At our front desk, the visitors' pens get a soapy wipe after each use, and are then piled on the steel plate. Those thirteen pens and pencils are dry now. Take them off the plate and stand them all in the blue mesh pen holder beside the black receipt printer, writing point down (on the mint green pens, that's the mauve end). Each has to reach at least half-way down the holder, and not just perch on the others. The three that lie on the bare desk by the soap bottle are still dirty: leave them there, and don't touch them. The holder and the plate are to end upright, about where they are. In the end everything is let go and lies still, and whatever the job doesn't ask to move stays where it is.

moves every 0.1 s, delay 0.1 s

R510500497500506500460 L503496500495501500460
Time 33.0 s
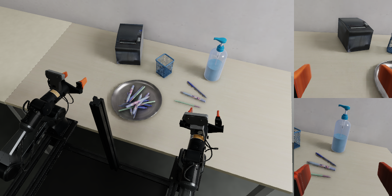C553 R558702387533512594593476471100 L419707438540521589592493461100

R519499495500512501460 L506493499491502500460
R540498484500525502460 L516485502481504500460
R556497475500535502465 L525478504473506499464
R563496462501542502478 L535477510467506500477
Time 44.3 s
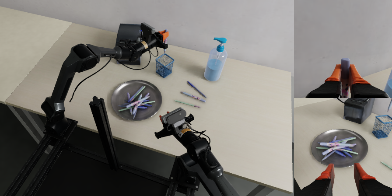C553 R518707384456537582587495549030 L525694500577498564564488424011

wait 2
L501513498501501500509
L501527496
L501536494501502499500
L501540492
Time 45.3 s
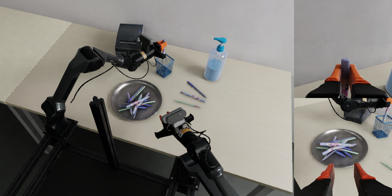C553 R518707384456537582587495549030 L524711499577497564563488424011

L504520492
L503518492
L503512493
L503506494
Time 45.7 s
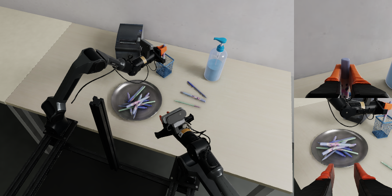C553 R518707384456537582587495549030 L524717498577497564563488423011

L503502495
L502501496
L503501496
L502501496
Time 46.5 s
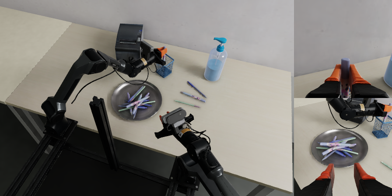C553 R518707384456537582587495549030 L524718497578497563562488423011

hold
L500499500500501500514
L500499500500501500509
hold
hold
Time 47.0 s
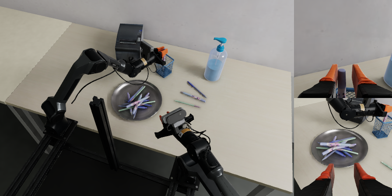C553 R518707384456537582587495549030 L524718496578497563562488423021

hold
hold
L497498498
L493496495
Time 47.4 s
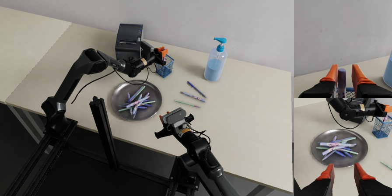C553 R518707384456537582587495549030 L525718496578497562562488422021

L485487487
L479476481
L478458473500501500500
L480446468500502502500
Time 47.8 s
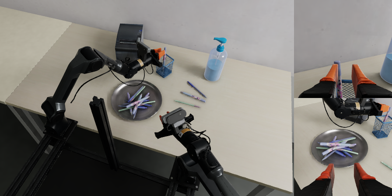C553 R518707384456537582587495549030 L519716491578499562562488422021

L479440462500503504540
L478441458499503506540
R498497502500498495500 L473449454499504507540
R496493504499496491500 L469455452499504508540
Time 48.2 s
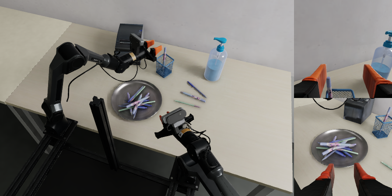C553 R517707384456537582587494549030 L512695479580501560560489420061

R491488509497490480500 L463464451498504508531
R486486513495485470500 L459469449498504509514
R482487520494480464500 L455478448499504509500
R480489524494477463500 L452484448499504509500
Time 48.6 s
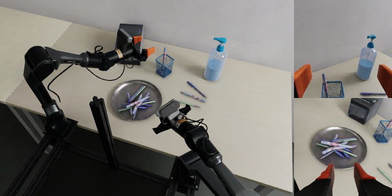C553 R514701388457548576578478558030 L499680462583507556556492418098

R477495527493474464500 L448493448499504509500
R476500529491473466500 L446500448499504509500
R475507531490472467500 L445509450499504509500
R474512532490471468500 L444516452499504509500
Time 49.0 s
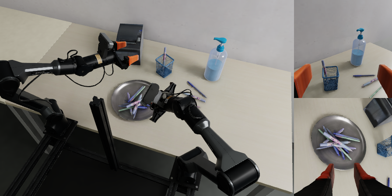C553 R506697398460569560544457579030 L481675444584513552553496415098

R473520532490469470500 L444526455498504509500
R473525532489467472500 L445533457498504509500
R474532531488465473500 L448542461498505509500
R474537530487464475500 L450548463498505510500
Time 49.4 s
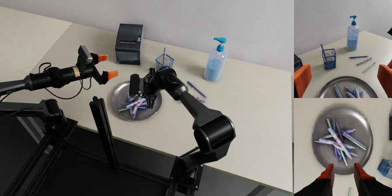C553 R496702411468587538500460591030 L462682428586520548549499413098

R476543526487464477500 L455553468499505509500
R478547523486464479500 L459558472498505510500
R485541515488471484500 L470550480499504508500
R491533509490478488500 L480539486499503507500
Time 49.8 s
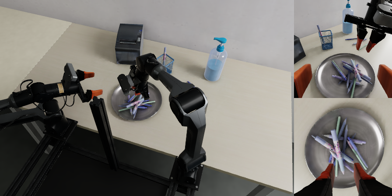C553 R487715421479596516456476587030 L447698418587526543544501410098

R498519501493488493500 L490522493500502504500
R502509497496494495500 L496510497500501503500
R503505495497498497500 L499504498
R503503496498499498500 L500502498
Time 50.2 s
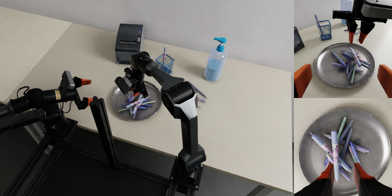C553 R484721424483598508444483581030 L443705415586530541542503410098

R503504496498499498500 L500502498
R503504496498499497500 L499502499
R503503496498499498500
R502503497
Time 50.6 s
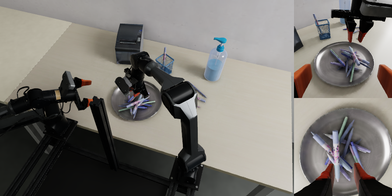C553 R485721424484598507443485581030 L443706415586531540541503409098

R501501498
L500498501
L500498500
L500498500
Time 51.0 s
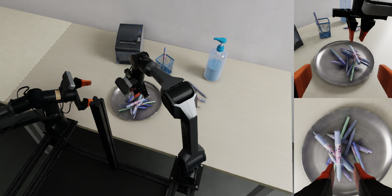C553 R485721423484599506443486581030 L443706415586531541542503409098

L500498500
R492512494497500498492 L500498500
R484523488495500497492
R485522489495501497500
R487525491496502497500
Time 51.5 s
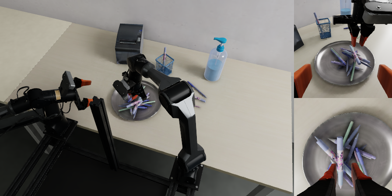C553 R482725421486599503441490580023 L443706415586531541542503409098

R488529493497502498500
R492531496499502498500
R494531499
R496525501
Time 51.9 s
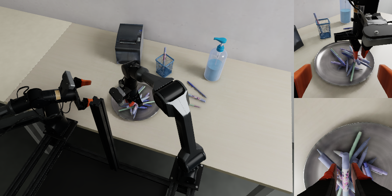C553 R479735417490600498441496580023 L443706415586531541542503409098

R497521503
R498512503
R499506502
R499502502
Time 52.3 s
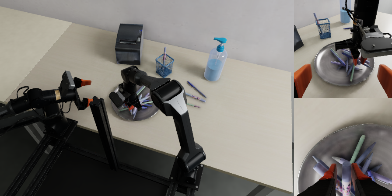C553 R479740417491600498441496581023 L443705415586531541542503409098

R499501502
R499501501500502501477
R499501502501502501477
R499501501501501501490
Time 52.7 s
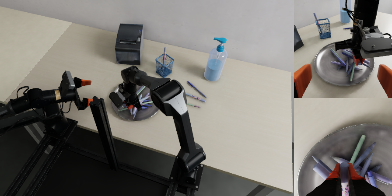C553 R479741417491600499441496581010 L443705415586531541542503409098

R500501501500501500491
R500501500500501500491
R500492499
R500483499500500501491
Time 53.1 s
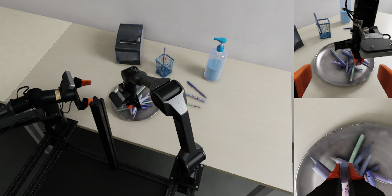C553 R478741418490599500442494581010 L443705415586531541542503409098

R500472500501499502491
R500462501503499503491
R501454501505499504491
R503451501506500504491
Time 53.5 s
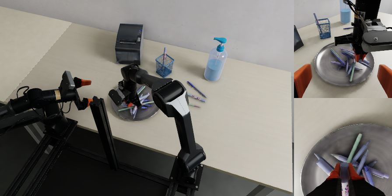C553 R478735417489599501442493581010 L443705415586531541542503409098

R503464502504500503491
R502478503503500502491
R502488503
R502492503
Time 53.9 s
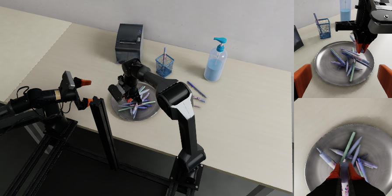C553 R478726417486599504442489581010 L443705415586531541542503409098

R502492503
R502492503
R501493503
R501495502
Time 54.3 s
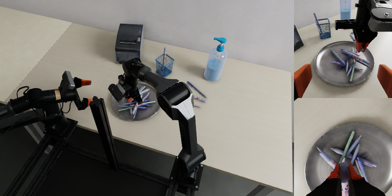C553 R479725417486599504442488581010 L443705415586531541542503409098

R500497501
hold
hold
hold
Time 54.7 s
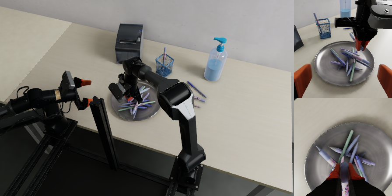C553 R479724418485599505443487581010 L443705415586531541542503409098

hold
R500497509502505502491
R500493517504510504491
R501485538508521508491
R502479554512531513490
R505474567514537517490
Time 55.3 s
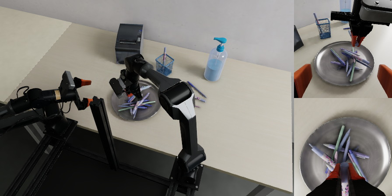C553 R479720424482598512454481587010 L443705415586531541542503409098

R509474571515540519490
R513472572515540521491
R516471571515540522490
R521469570515538524490
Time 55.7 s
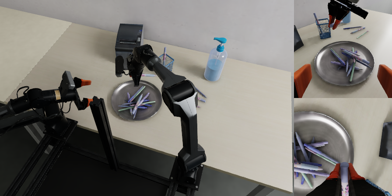C553 R483710447474589538501461592010 L443705415586531541542503409098

R525468568515537526490
R530467566515536528490
R533466564516535529490
R537467561517533530490
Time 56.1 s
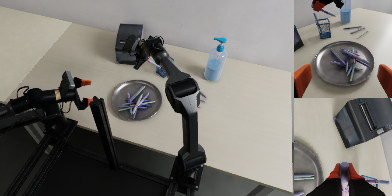C553 R492700468473573563549454574010 L443705415586531541542503409098

R541467558518531531490
R545471554519529533490
R548473551520528534490
R549482543521525534490
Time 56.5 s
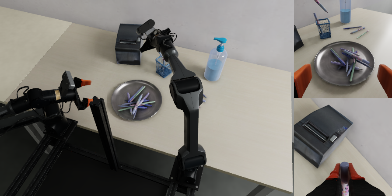C553 R506690487480551584585466541010 L443705415586531541542503409098

R550492536520522534490
R539502525516515526490
R529508516512510520490
R514508508507505512490
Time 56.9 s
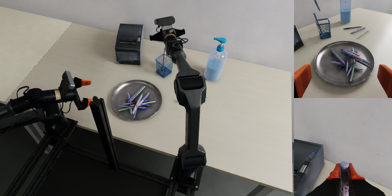C553 R522686498490527596599491513010 L443705415586531541542503409098

R503505503504501506490
R499503502503500502490
R498503501
R498504501
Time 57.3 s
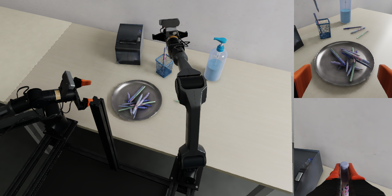C553 R525687499491523597599497510010 L443705415586531541542503409098

R498505501
R498504501
R498503500
R498502500
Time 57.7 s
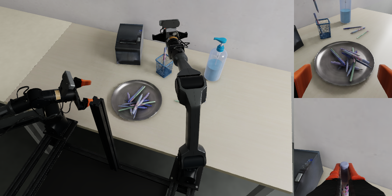C553 R525687499491521597600498510010 L443705415586531541542503409098

hold
hold
hold
hold
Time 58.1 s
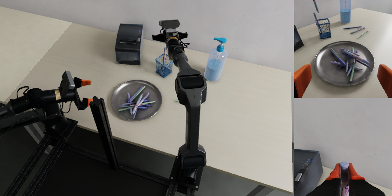C553 R525688499491521597600498509010 L443705415586531541542503409098

R500513498499500500509
R500526497
R501536496
R501539496
R501536495
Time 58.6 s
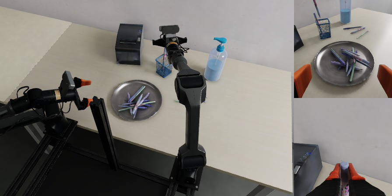C553 R525695498491522597600498509011 L443705415586531541542503409098

R500532495
R501527496
R501525496
R500523497
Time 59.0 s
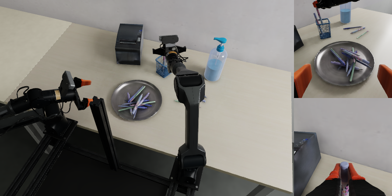C553 R525708496491523597600498509011 L443705415586531541542503409098

R500522497
R500520497
R500518497
R500516497
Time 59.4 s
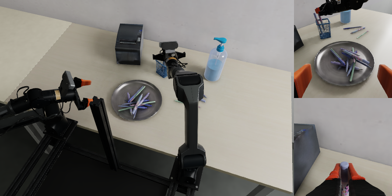C553 R526715495491522597600498509011 L443705415586531541542503409098

R500515497
R500509498
R499504499
hold
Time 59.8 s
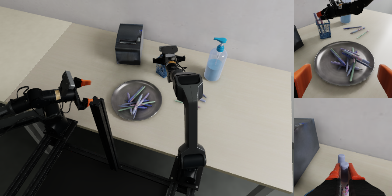C553 R526720494491522597600498509011 L443705415586531541542503409098

hold
hold
hold
R499500500500499499514
R499500500500499499509
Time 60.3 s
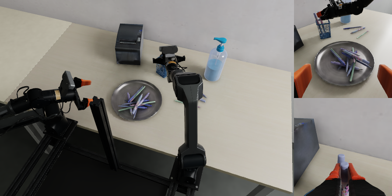C553 R526720494491522597600498509014 L443705415586531541542503409098

hold
hold
hold
hold
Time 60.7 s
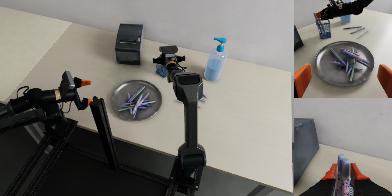C553 R526720494491522597600498509020 L443705415586531541542503409098

hold
R501498497
R501495493
R501487485499500501500
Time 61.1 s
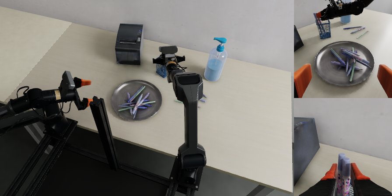C553 R526721493491523597599498510020 L443705415586531541542503409098

R501477479
R496469483495501504500
R492467489490501506500
R486474492482502510510
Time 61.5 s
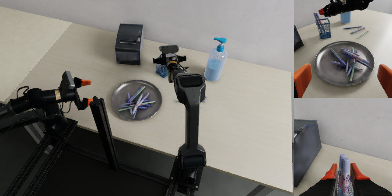C553 R525715488491526596599498510020 L443705415586531541542503409098

R481477493478502513510
R477488486473504515505
R474497478469505516500
R470511466465505515500
